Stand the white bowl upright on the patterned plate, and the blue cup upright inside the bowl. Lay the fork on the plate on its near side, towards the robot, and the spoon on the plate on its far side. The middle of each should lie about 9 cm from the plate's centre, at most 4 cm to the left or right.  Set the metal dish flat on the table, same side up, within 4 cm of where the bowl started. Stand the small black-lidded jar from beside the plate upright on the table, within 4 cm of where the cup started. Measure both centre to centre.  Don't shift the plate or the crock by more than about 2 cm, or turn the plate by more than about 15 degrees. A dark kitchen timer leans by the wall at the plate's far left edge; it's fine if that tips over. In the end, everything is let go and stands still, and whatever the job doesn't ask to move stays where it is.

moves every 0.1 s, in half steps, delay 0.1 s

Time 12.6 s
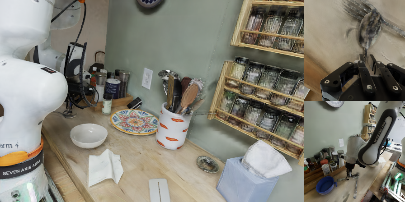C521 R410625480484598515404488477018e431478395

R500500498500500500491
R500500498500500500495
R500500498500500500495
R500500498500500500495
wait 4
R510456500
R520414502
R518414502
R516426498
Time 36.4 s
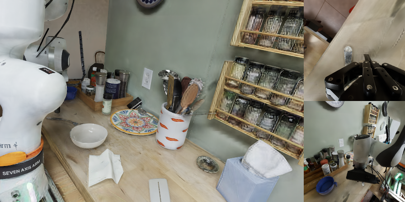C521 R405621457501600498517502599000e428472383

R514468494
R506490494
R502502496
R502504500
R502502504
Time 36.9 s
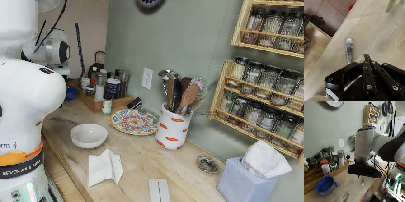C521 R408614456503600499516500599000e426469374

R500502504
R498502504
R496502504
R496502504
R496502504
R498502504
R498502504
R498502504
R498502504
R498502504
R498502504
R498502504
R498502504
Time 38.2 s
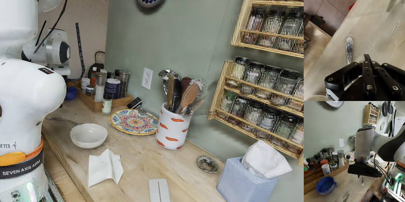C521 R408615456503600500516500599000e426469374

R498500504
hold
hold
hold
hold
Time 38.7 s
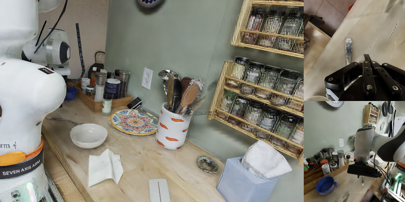C521 R408615457502600500516500599000e426469374

hold
hold
R520498478500500502524
R537496461500502502524
R551494449500500502521
R557490445502500500511
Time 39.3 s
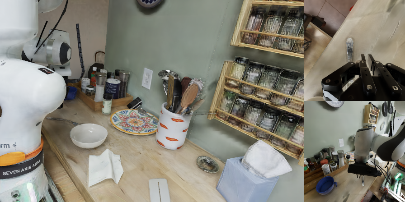C521 R409615455500600498517502599018e426469374

R547486455
R541484459506500496515
R535484462506498496515
R533484462504498496512
R530486466
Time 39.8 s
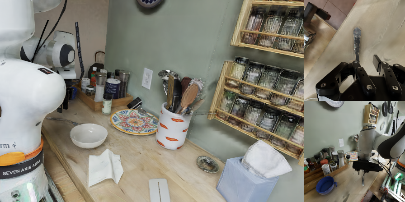C521 R415615450499600498517502599038e425468369

R528486468
R526488470504500498500
R526488470
R526488470
R520488476
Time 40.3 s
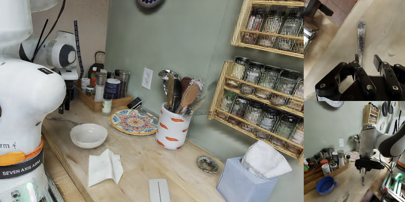C521 R418615447498600498517502598040e425467366

R516488480
R512490484
R510490484
R510492486
R510492486
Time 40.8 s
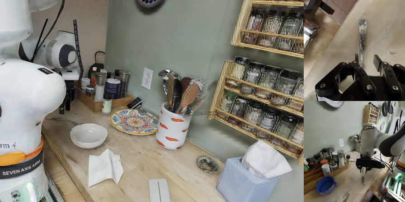C521 R419614446498600498517502598040e425467364

R508492486
R506492490
R502494494
hold
hold
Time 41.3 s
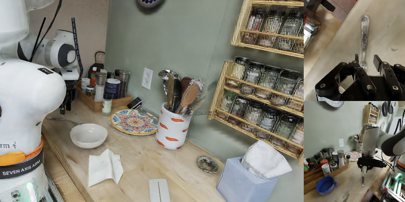C521 R420613444500600500517500599040e424467360

R496502502
R498504502
R498504502
R498504502
R498504502
R498504502
R498504502
R498504502
R498504502
R498502504
R498502504
R498500504
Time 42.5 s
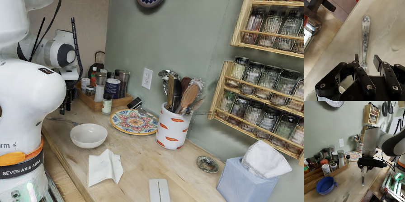C521 R420613443500600500517500599040e424467360

R498500504
R498498504
R500498504
hold
hold
hold
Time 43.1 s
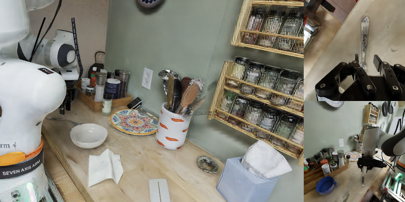C521 R420613444499600500517500599040e424467361

hold
R500506500500500500495
R500512500500498500495
R500518502
R502520502
R502522502
R504522502
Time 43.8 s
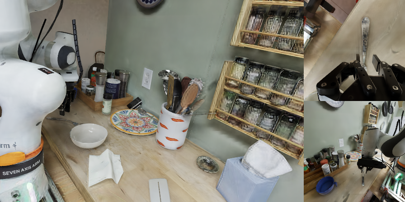C521 R419615444499600500517500599034e424467363

R506522504500496498500
R506522504500494498500
R508524504500494496500
R510524506
R510524506
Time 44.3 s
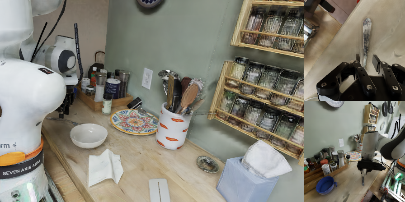C521 R419619444498600500515501599034e426468367

R508522506
R508522506502498498500
R506522506
R506520504
R506516504
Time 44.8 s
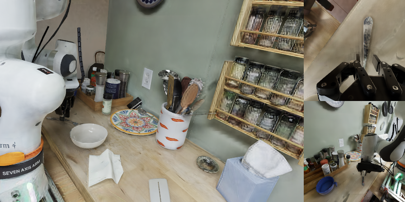C521 R419623445498600500512500599034e427469372

R506512504
R508508504
R508508504
R508508502
R508510502
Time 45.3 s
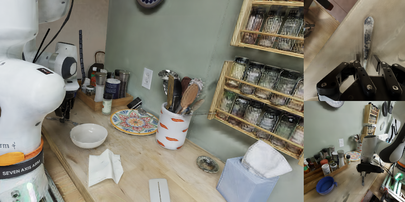C521 R419625445498600500512500599034e428469375

R508510502
R508510502
R506510502
R506510504
R506510504
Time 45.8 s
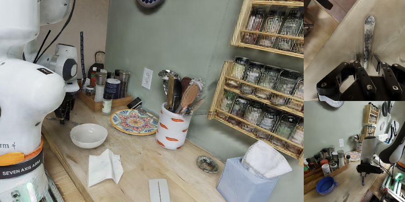C521 R419626445498600500512500599034e429470377

R506510502
R506512502
R506516500
R506518500
R500500500
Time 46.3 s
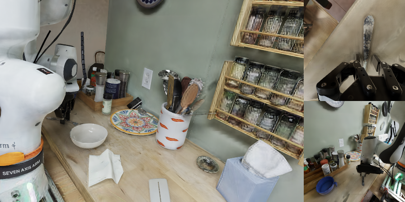C521 R419626445499600500512500599035e429470377

hold
hold
hold
R500500500500500500465
R500500500500500500465
hold
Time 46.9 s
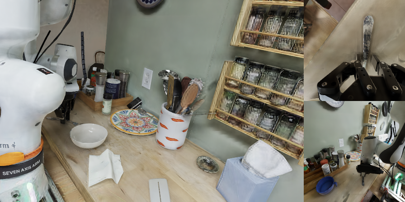C521 R419626445499600501512500599032e429470377

R500500500500500500510
R500500500500498500521
R500500500500498500523
R500500500500498500517
R500500500500498500508
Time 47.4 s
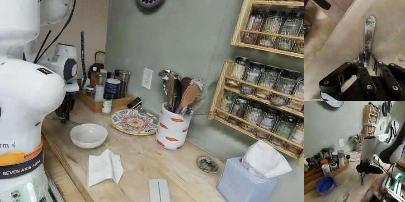C521 R419626446499600501513499599023e429470377

R500500500500498500469
R500500500500498500469
R500500500500498500472
R500500500500498500483
R500500498500500500491
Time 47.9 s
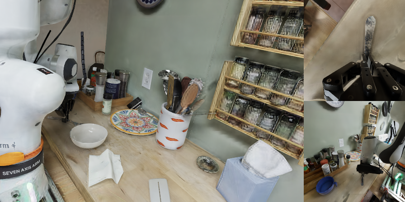C521 R419626446499600501513499599009e429470377

R500500498500500500492
R500500498500500500492
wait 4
R502458510
R504414520
R506414518
R508426514
R508452500
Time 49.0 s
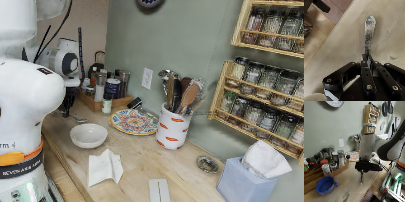C521 R419620449497600501513500599008e427469373

R504474492
R504484490
R504488490
R504488492
R502488494
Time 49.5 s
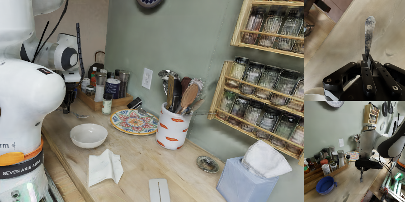C521 R419617449498600501513500599008e426468368

R502492496
R500496496
R498500496
R498502496
R498502498
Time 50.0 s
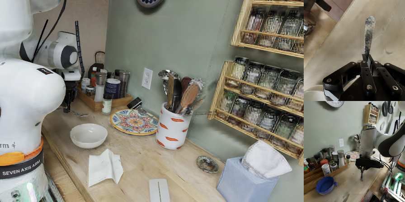C521 R420615448499600501513499599008e425467366

hold
hold
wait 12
R528494504500508500492
R558486505498516502492
R582480505496522502492
